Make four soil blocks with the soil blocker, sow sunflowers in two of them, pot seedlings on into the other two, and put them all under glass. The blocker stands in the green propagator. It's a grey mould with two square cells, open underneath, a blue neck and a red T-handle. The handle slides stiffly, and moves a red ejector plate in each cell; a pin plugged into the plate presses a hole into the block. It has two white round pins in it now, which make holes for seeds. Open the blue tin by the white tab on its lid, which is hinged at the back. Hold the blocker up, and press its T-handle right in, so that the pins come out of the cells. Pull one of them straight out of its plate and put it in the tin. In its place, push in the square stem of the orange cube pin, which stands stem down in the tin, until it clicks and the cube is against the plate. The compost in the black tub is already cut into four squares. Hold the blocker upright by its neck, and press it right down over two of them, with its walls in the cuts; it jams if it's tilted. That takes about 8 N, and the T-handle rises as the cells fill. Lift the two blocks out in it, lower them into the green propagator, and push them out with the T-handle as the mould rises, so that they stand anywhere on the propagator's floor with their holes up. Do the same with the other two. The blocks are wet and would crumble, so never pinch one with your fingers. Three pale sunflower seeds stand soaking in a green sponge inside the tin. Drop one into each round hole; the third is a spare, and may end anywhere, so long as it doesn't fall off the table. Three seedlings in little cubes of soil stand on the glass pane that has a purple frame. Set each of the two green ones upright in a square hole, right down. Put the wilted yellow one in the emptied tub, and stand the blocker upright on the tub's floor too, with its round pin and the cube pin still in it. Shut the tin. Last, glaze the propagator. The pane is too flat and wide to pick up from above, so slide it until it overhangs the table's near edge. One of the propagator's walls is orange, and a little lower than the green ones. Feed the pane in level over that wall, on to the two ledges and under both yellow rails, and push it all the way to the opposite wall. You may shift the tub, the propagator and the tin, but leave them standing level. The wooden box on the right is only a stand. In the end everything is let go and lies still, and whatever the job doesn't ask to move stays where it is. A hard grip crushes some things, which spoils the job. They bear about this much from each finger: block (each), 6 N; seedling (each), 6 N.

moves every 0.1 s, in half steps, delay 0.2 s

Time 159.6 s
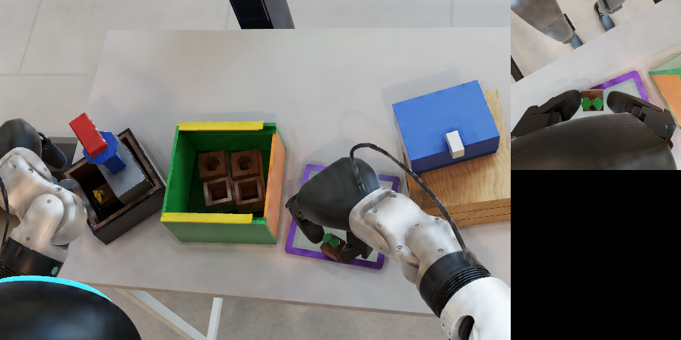C561 R475707325482594472421503561029e515656280 L396687346524596511449503586025e396662290

L492500497
L492500497
R502502498 L494498499
R502502498 L496498499
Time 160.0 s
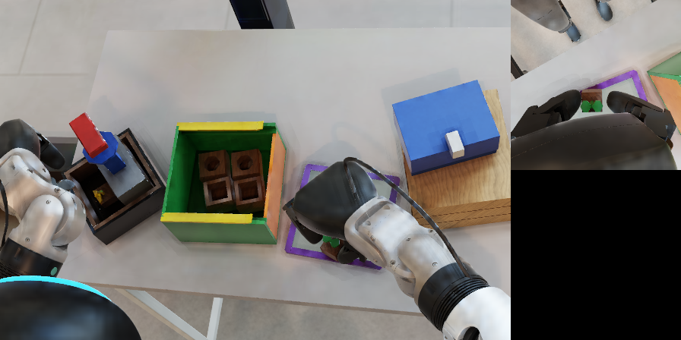C561 R474706325484596478420501560029e516657278 L395687346524596511448503586025e396662289

L498500500
hold
hold
hold
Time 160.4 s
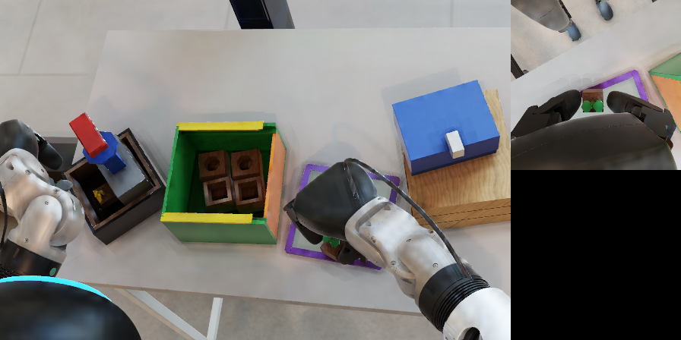C561 R475707325485596478420501560029e516657278 L395687346524596512448502585025e395662289

hold
R500500500500500500495
R500500500500500500495
R500500500500500500495
R500500500500500500495
R500500500500500500495
R500500500500500500495
